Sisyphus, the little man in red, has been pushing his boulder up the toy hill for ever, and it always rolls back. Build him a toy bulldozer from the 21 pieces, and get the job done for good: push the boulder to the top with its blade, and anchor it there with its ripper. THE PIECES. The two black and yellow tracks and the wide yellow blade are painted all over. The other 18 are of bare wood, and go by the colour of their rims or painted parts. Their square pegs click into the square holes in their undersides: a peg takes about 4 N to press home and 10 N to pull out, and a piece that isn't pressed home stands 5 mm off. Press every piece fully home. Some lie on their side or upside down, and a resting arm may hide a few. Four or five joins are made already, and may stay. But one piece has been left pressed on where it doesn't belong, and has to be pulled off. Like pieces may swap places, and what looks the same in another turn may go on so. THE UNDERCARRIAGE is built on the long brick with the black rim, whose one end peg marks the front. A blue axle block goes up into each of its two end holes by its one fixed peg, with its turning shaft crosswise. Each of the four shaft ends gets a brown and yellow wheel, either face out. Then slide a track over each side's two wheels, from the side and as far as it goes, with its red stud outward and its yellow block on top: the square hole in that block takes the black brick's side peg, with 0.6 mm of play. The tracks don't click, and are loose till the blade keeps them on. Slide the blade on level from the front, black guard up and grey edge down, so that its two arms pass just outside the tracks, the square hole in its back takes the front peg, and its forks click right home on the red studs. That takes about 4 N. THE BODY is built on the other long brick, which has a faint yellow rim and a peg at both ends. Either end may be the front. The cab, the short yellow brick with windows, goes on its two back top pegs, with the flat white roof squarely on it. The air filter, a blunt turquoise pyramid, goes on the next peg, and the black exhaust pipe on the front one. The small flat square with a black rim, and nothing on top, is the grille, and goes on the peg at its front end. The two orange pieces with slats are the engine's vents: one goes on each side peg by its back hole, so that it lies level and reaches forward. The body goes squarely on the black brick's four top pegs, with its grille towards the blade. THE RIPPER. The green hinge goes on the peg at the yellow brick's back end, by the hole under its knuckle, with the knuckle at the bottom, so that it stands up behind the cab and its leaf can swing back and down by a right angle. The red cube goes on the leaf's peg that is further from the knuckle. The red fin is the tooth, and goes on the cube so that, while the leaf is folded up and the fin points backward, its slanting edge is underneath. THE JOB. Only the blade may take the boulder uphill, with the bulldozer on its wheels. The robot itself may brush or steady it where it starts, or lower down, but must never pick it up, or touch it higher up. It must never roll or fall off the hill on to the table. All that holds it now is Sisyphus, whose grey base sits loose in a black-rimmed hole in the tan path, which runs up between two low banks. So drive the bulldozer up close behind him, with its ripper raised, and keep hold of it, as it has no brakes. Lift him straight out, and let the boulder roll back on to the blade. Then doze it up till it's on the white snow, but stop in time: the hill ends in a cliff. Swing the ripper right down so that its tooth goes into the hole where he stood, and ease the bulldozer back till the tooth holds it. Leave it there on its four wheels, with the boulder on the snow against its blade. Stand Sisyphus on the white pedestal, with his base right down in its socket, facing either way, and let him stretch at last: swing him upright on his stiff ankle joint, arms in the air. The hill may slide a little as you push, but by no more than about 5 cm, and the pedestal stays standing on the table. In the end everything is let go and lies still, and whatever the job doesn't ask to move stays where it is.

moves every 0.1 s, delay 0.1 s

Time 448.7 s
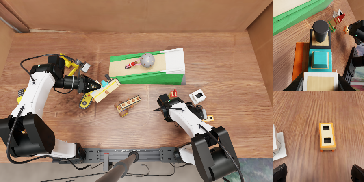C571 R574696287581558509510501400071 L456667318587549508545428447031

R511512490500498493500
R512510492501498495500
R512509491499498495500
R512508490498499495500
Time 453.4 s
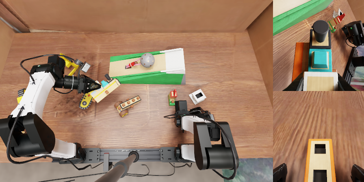C571 R592709285587548512513501401071 L456667318587549508545428447031

R499503499
R499503499
R499503499
R499503499
R499503499
R499503499
R499503500
R499503500
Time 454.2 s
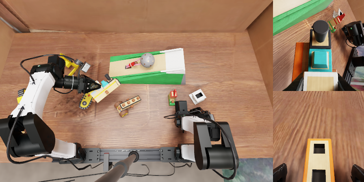C571 R592709285587549512513500401071 L456667318587549508545428447031

R499502500
R499502499
R499502499
R499502499
R499502499
R499502499
R499502499
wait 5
R500500500500500500460
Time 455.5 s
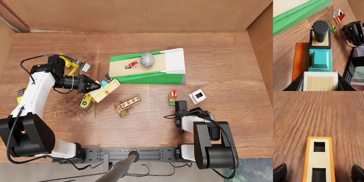C571 R592710285586550512514500401071 L456667318587549508545428447031

R500500500500500500460
R500500500500500500460
R500500500500500500468
R500500500500500500469
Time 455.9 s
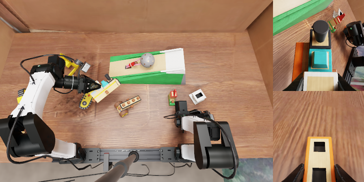C571 R592710285586550512514500401031 L456667318587549508545428447031

R500500500500500500469
R500500500500500500469
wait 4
R500494505503500500490
R500488511505500500490
R500482513506500500490
R500476515507500500490
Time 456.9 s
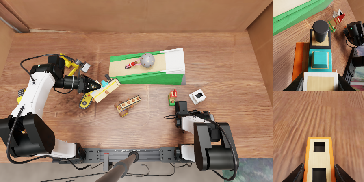C571 R592709284586550512514500401031 L456667318587549508545428447031

R501472517506501502490
R502470516504501503490
R504477516500502507490
R505485516496502510490
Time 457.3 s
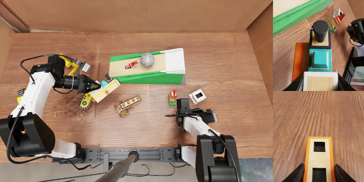C571 R592703285585552509512498401031 L456667318587549508545428447031

R505490515492501513490
R504493514490500515490
R504493512490500516490
R503493511490500518490
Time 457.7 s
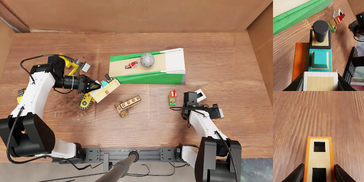C571 R594701285577563499508488401031 L456667318587549508545428447031

R503489510492500519490
R502487510493500520490
R501485508495499521490
R500484507495499521490
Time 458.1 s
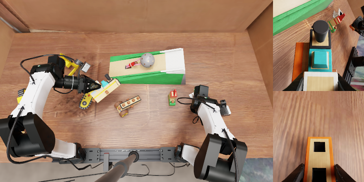C571 R595698284563576486508476403031 L456667318587549508545428447031

R498481506497500522490
R498479506498500522490
R497481506500501522490
R496484506501501522490
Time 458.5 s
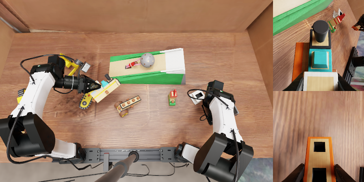C571 R595693281543587476510469405031 L456667318587549508545428447031

R496493507503501523490
R497501509504501523490
R496505509505501523490
R496505510506502523490
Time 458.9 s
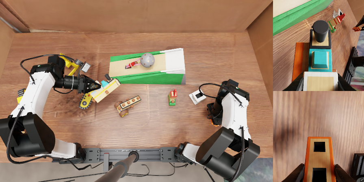C571 R594692279520594472512470405031 L456667318587549508545428447031

R497503511508503523490
R498502513510503522490
R498501514511503522490
R499500515512504521490
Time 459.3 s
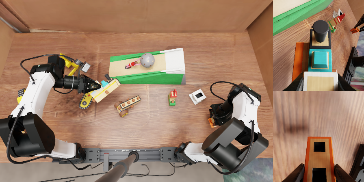C571 R592695278495596474512475404031 L456667318587549508545428447031

R501499516514505520490
R502498517515506520490
R503496517516506519490
R505496518517506518490
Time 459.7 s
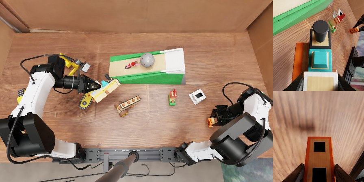C571 R592697279472594483507484402031 L456667318587549508545428447031

R504502517515505514490
R503507516513503509490
R502508513510501506490
R503507511509501504490
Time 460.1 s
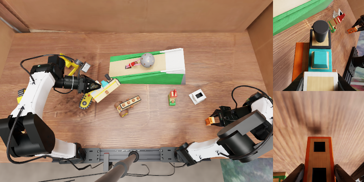C571 R592699281457590493503494400031 L456667318587549508545428447031

R501507507506501503490
R500508505505500502490
R498508503504500502490
R497507503503500502490
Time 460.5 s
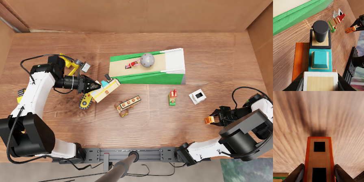C571 R593702282456590496502497400031 L456667318587549508545428447031

R498506503503500502490
R498506503503500502490
R499505503503500502490
R499503503503500502490
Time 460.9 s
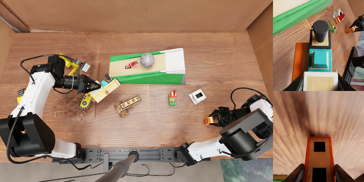C571 R592703282455589496502497400031 L456667318587549508545428447031

R498503503503500502490
R499503503503500502490
R499503503503500502490
R499503503503500502490
R499503503503500502490
R499503503503500502490
R498503503
R497502503
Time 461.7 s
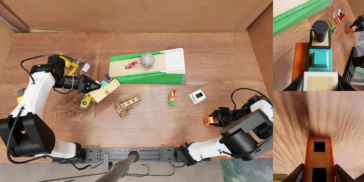C571 R592703282454589497502498400031 L456667318587549508545428447031

R497502503
R497502503
R497502503
R497502503501500501521
R497502503501500501521
R502498504502500500518
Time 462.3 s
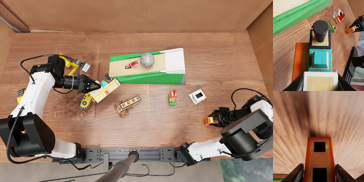C571 R592704282454589498502499400041 L456667318587549508545428447031

R508491506502500498500
R512486507503500496500
R516481508503500496500
R518477507502500496500
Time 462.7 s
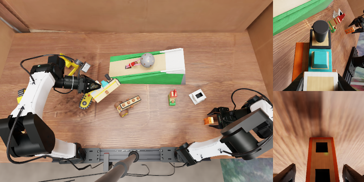C571 R592703282453588498502499400051 L456667318587549508545428447031

R519475505502500496500
R519472504501499495500
R520469503501499494500
R514473501498497490500
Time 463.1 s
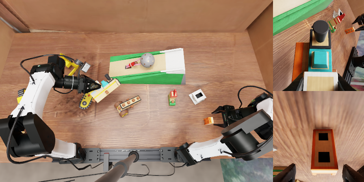C571 R595697283453588499501499400051 L456667318587549508545428447031

R506478500496496486500
R496481497493495482500
R490482497492495479500
R487488495492496477500
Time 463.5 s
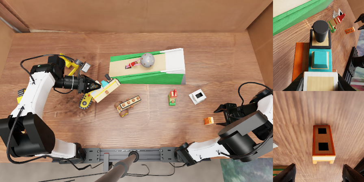C571 R595692283461592494506495400051 L456667318587549508545428447031

R488492494491497476500
R490492493492498475520
R493491494494500473520
R495491494497501472510
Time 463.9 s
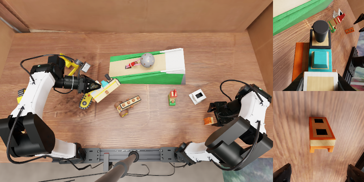C571 R588692282480597484511486402065 L456667318587549508545428447031

R497491494499502471500
R499490495501502471500
R500490495503503471500
R501490496506504472500
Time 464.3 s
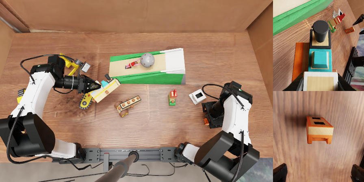C571 R584692282505598483511483402071 L456667318587549508545428447031

R502489497508504472500
R504488498510505473500
R504488499512505473500
R506489500513506476500
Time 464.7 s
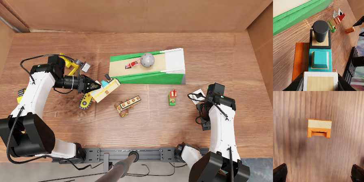C571 R581692281527596490509488401071 L456667318587549508545428447031

R506489501514506478500
R510493501512506483500
R512496501510505486500
R513498501507504489500
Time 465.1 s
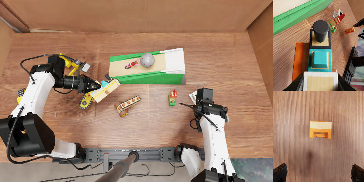C571 R581693281542591500505497400071 L456667318587549508545428447031

R510496501505502491500
R509496501504502493500
R509496502503501494500
R510497501503501494500
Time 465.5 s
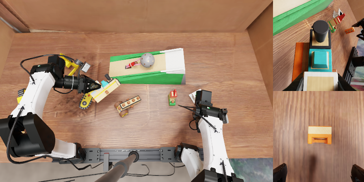C571 R583695281546589501504500400071 L456667318587549508545428447031

R508497500501501494500
R508497498499501495500
R508495499500501495500
R507494500501501495500
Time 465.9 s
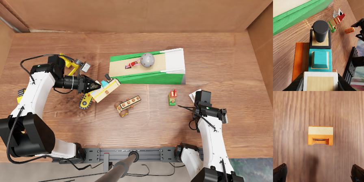C571 R583696281546589501504499400071 L456667318587549508545428447031

R507493501501501495500
R507493501501501495500
R507493501502501495500
R507492501502501495500
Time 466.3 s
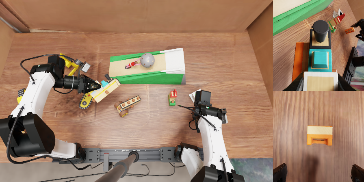C571 R583697281546589500504498400071 L456667318587549508545428447031

R507492501502501495500
R507492501502501495500
R507492501502501495500
R507492501502501495500
R506492501502501495500
R505493501502501497500
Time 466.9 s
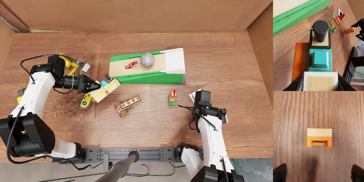C571 R584696281548588500504498400071 L456667318587549508545428447031

R503495502
R502496502
R501497502
R501497502
R501497502
R501497502
R501497502
R501497502
R501497502
R501497502
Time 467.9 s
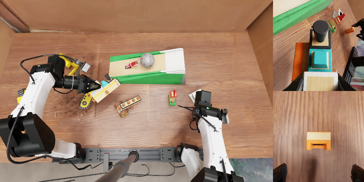C571 R585695281549587500503499400071 L456667318587549508545428447031

R501498502
R501498502
R501498502
R501498502
R500498502
R500498502
R500498502
R500498502
R500498502
R502501502
R504504502502500499500
R505508501
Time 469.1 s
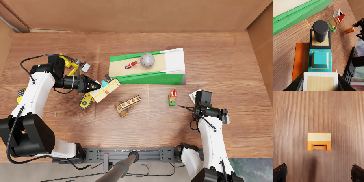C571 R585695282550587502503501400071 L456667318587549508545428447031

R506513497500500500500
R507521493499500500500
R506526490
R503524489496498501500
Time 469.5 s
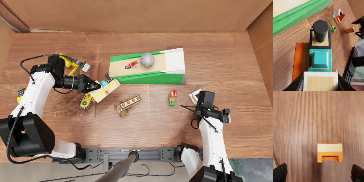C571 R589697284552585507500508400071 L456667318587549508545428447031

R501523489494498502500
R501522490494498503500
R500522490494498503500
R498519489494497503500
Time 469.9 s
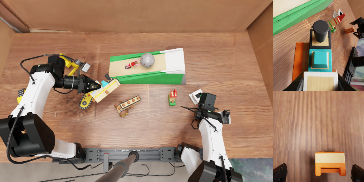C571 R591700284553584508500509400071 L456667318587549508545428447031

R497519490494497503500
R497519491495498504500
R498520491495498504500
R498521491495498504500
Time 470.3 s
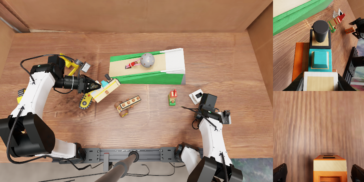C571 R593702284554584507500509400071 L456667318587549508545428447031

R495519490494497504500
R493516490494497504500
R493514490495498504500
R493513491496498504500
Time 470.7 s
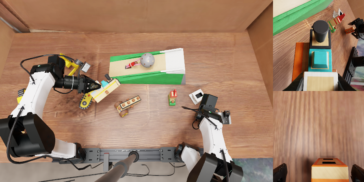C571 R594704284554584507500508400071 L456667318587549508545428447031

R493513491496498504500
R493513491496498504500
R493513491496498504500
R494513491496498504500
R495510494497499503500
R496508495497499503500
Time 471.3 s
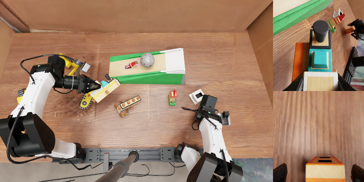C571 R593705283553585506501507400071 L456667318587549508545428447031

R495508495497499502500
R495507495497499502500
R496507495497499502500
R496507495497499502500
R496507495497499502500
R496507495497499502500
R496507495497499502500
R496506496498499502500
R496505497
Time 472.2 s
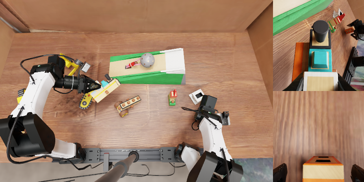C571 R593706282552585505501505400071 L456667318587549508545428447031

R497503499
R498502499
R499502500
R498502500
R498501500
R499501500
hold
R499501500500499501460
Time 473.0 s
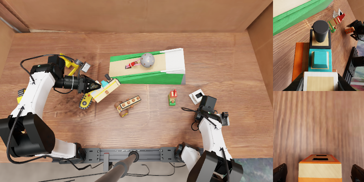C571 R592707282551586505501504400071 L456667318587549508545428447031

R499501500500499501460
R499501500500500500460
R499501499500500500468
R499501500500500500469
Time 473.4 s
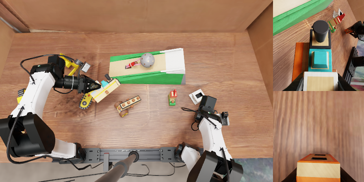C571 R592707282551586505502504400031 L456667318587549508545428447031

R499501500500500500469
R499501499500500500469
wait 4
R501493504502500499490
R503486508504500498490
R504479509505501498490
R504474511506500498490
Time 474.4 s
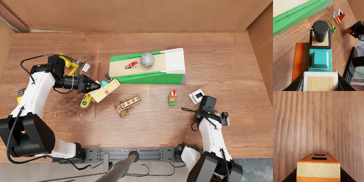C571 R592706281551586504502504400031 L456667318587549508545428447031

R503468515507499499490
R500465518507498500490
R488466524507493504490
R477468530507488508490
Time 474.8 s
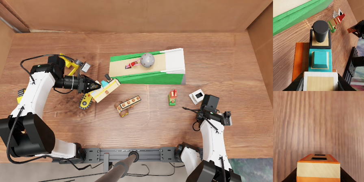C571 R591700282550587506503505400031 L456667318587549508545428447031

R481475528507490506490
R476476528508488508490
R469476526506486510490
R474477524507488509490
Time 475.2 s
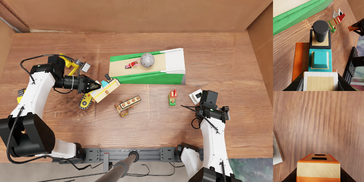C571 R584696287541590512513507401031 L456667318587549508545428447031

R472475524507488510490
R466474520506486511490
R471476520506488509490
R468474519507487510490
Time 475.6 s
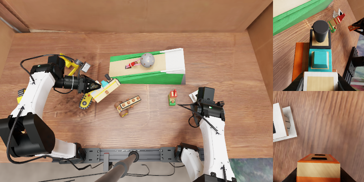C571 R575692291530594517524510403031 L456667318587549508545428447031

R463472515505486512490
R468474514505488510490
R466472515506488511490
R462471511505486513490
